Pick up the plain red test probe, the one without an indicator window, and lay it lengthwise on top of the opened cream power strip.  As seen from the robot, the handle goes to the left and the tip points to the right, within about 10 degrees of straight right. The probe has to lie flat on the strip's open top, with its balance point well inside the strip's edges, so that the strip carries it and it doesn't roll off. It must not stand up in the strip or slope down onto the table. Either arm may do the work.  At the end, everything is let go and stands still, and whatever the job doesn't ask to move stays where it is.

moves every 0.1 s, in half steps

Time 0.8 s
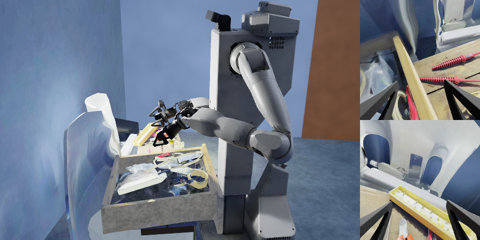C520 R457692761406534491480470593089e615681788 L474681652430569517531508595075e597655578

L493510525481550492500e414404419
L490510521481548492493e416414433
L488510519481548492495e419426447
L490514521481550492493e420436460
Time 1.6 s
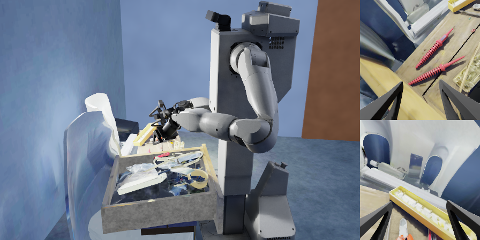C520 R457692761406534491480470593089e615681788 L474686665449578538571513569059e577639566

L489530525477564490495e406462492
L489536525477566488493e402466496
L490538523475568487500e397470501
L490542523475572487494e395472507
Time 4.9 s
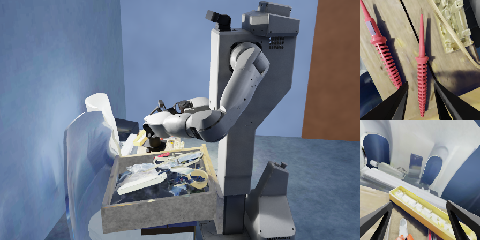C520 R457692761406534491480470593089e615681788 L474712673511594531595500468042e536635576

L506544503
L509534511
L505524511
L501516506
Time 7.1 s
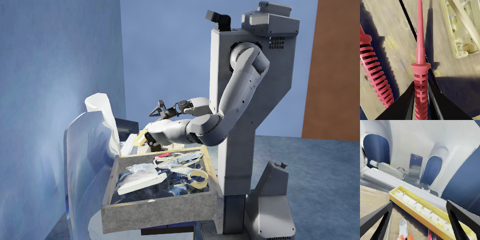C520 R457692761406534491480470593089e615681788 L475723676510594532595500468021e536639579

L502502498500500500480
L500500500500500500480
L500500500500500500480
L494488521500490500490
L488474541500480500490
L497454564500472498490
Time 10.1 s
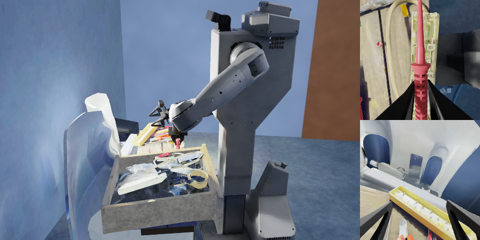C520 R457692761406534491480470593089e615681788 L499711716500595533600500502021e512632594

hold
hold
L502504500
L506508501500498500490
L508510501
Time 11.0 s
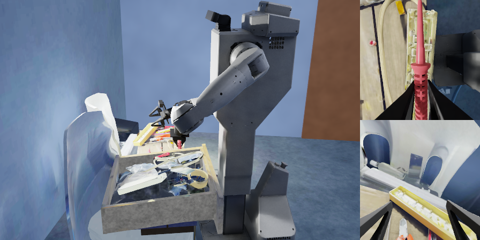C520 R457692761406534491480470593089e615681788 L501714716499595533600500503021e514634594

L502514500
L500516500e516522500
L498516500e520526500
L506520501
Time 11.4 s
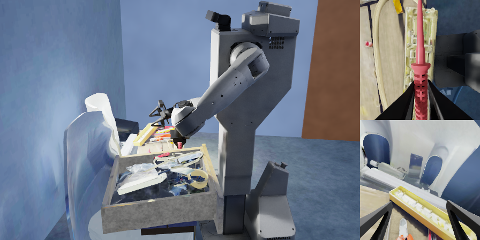C520 R457692761406534491480470593089e615681788 L502717717499594533600500503021e515637595

L504520498
L498518498
L500500500
L500500500500500500490
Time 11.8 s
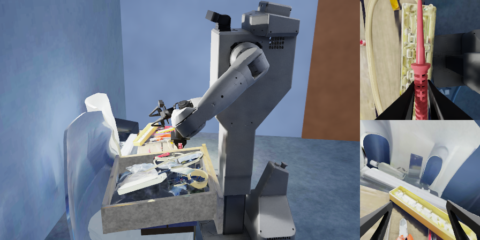C520 R457692761406534491480470593089e615681788 L502718717500594533600498503021e516638595

hold
hold
L498502500500500500522
L500502500500500500522
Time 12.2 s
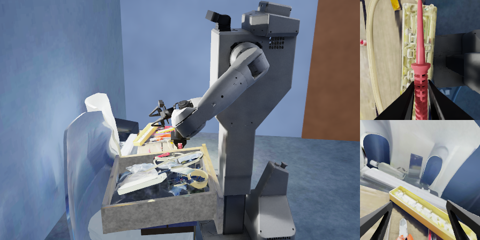C520 R457692761406534491480470593089e615681788 L502718717500594533600499503030e516638595

L498500500500500500519
L500500500
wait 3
L499482492
L499464486
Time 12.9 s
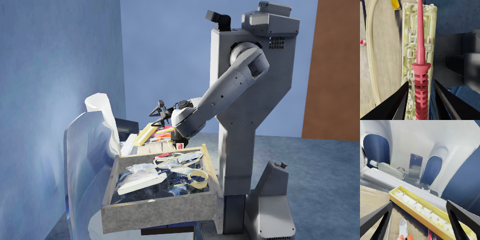C520 R457692761406534491480470593089e615681788 L503717716501594533600498503041e515636594

L501432474
L496408463
L488396459
L486398458
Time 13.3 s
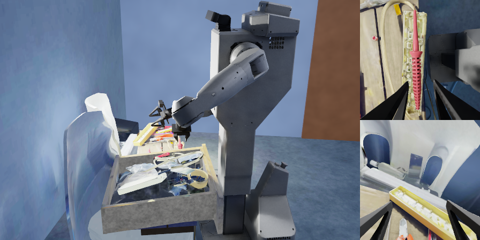C520 R457692761406534491480470593089e615681788 L504702711502594533600497502041e513624589

L489434473
L491472487
L503498494
L506504497
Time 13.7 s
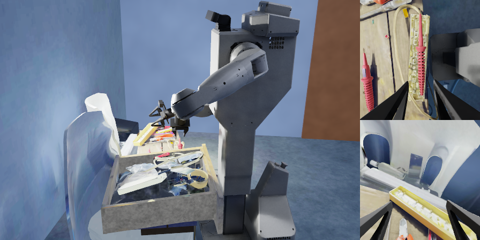C520 R457692761406534491480470593089e615681788 L502695708500594533600499503041e512616586

L504500500
hold
L504500500
hold
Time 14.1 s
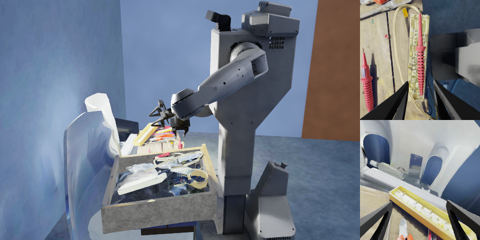C520 R457692761406534491480470593089e615681788 L502695708500594533600499503041e512616586

hold
hold
hold
hold
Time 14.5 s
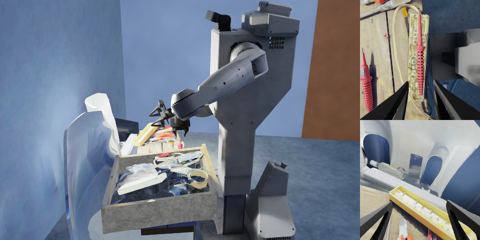C520 R457692761406534491480470593089e615681788 L502696708501594533600498503041e512616586

hold
hold
hold
hold
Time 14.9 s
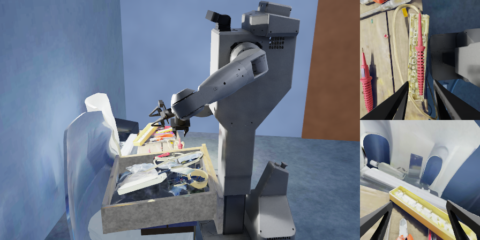C520 R457692761406534491480470593089e615681788 L502696708501594533600498503041e512616586

done
